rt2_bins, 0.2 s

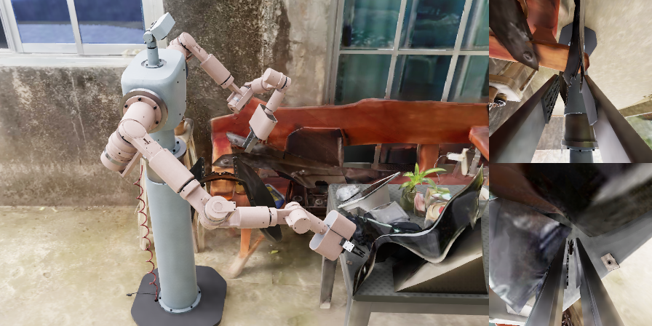R 770 -329 45, 75 15 -64, -49 -53 -69, 6. L 320 173 132, -47 -18 -87, 36 -93 0, 30. Camera 504 -1619 1283, -9 82 -56, 99 11 0

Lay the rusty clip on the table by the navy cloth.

0 128 128 127 128 128 128 249 128 128 128 128 128 128 161
